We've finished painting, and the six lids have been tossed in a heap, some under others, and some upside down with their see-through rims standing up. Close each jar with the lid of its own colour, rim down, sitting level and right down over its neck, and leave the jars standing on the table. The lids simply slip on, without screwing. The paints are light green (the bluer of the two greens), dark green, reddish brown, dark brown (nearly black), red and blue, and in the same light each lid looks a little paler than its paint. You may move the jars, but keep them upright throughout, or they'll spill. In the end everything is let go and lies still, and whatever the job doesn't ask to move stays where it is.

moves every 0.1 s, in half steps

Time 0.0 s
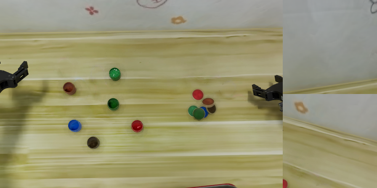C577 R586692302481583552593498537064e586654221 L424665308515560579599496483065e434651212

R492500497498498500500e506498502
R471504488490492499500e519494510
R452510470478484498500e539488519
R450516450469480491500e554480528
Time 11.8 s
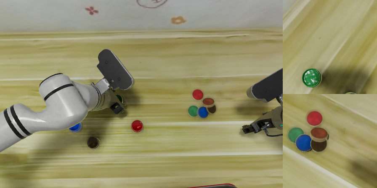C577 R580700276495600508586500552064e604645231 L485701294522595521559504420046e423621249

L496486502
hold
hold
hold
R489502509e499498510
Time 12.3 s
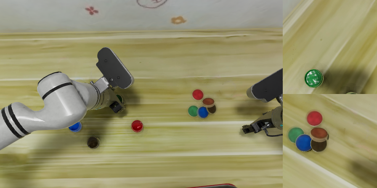C577 R580700277496600507586500552064e604645232 L485700295522595521559504420046e422620250

R457510531502500504500e493496532
R417516558503502508500e485490557
R390522573505504508500e476484576
R381524577506502504500e467478586
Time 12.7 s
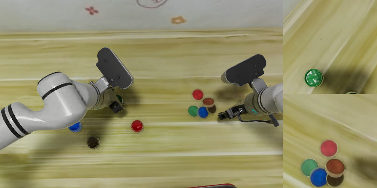C577 R566704286492599509587503549064e602643241 L485700295521595521559504420046e422620250

R388524571508504503500e461472585
R402520564510506501500e462470575
R430516550508506499500e465472559
R459508533506502498500e477482536
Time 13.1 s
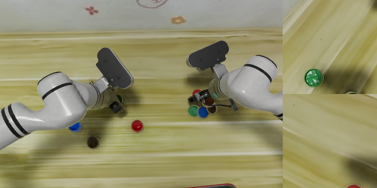C577 R546709299492599515590500544064e594637256 L485700295521595521559504420046e422620250

R483502513e491492513
R496500502
hold
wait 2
R500512500500500500493
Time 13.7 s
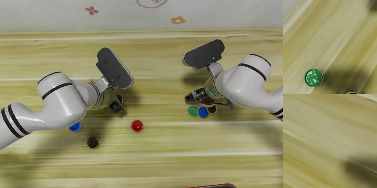C577 R544710300492598516590500544063e593636257 L485700295521595521559504420046e422620250

R500522500500500500493
R500524500500500500486
R498522498500500500488
R498516498500500500492
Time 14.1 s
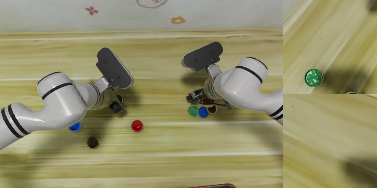C577 R544714300493598516590500544048e593637257 L485700295521595521559504420046e422620250

R500512498
R500506498500500500486
R500504498498500500493
R498502498500500500486
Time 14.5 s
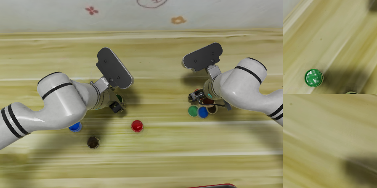C577 R545715300493598516590500544036e593638256 L485700295521595521559504420046e422620250

R498500498500500500486
R498502498500498500488
R498502498500498500493
R498500498500500500493
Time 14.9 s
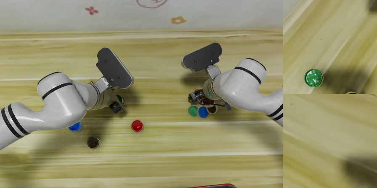C577 R545715300493598516590499544034e592638256 L485700295521595521559504420046e422620250

R498496498500500500493
R498492498
R498482500
R498474500
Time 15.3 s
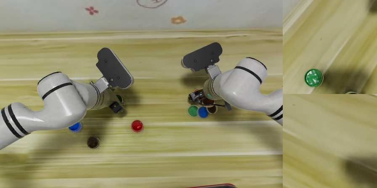C577 R544712300493599516590500544035e593637257 L485700295521595521559504420046e422620250

R500470502
R502470500
R500470500
R500472500
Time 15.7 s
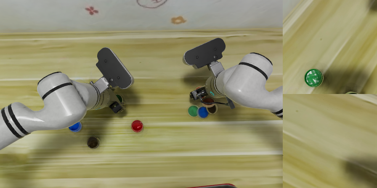C577 R544706300493599516590500544035e593635259 L485700295521595521559504420046e422620250

R500472502
R500484502
R500494500
hold
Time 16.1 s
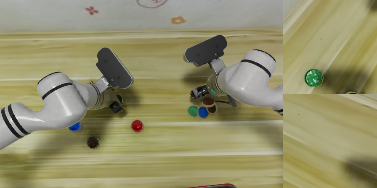C577 R544704300493598516590499544035e593634260 L485700295521595521559504420046e422620250

hold
hold
L502500498496498498500e502502500
L509502489489492491500e504512494
L520504480479484482500e507528487
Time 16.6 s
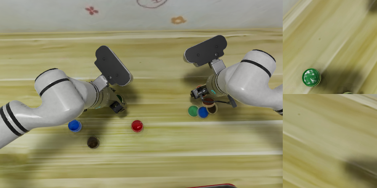C577 R544704300493598516590499545035e593634260 L486700293525595517562497422046e423622249

L531504462468478473500e510540479
L546496454461474461500e510548471
L560480449456474448500e513554463
L570460453453472438500e518556457
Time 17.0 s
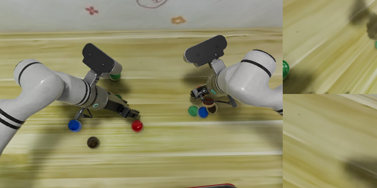C577 R544704300493598516590499545035e593634260 L496697285553585498567457440046e425631242

L573436466456470428500e522556454
L564412483462468423500e524554450
L546398502470466419500e526550448
L522392520478466422500e526544452
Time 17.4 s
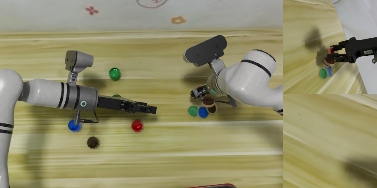C577 R544704300493598516590499545035e593634260 L507677284591542498539414468046e430642233

L498398530484466428500e525536458
L481412533493470439500e523528464
L474438526496474455500e518520471
L481464516496484474500e514512481
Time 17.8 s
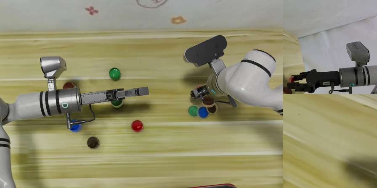C577 R544704300493598516590499545035e593634260 L503661290599505516509403477046e433647226

L492488505499494490500e506506495
hold
hold
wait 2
R495502494496506506490e500502498
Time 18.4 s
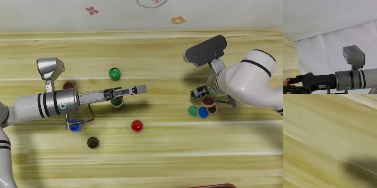C577 R544703300492598515590500544035e593635259 L503660290598503518507403478046e434647226

R478506472483522517490e497510490
R454508446465544531490e493522481
R426502424448562544490e488532471
R404482418435574555490e485538463
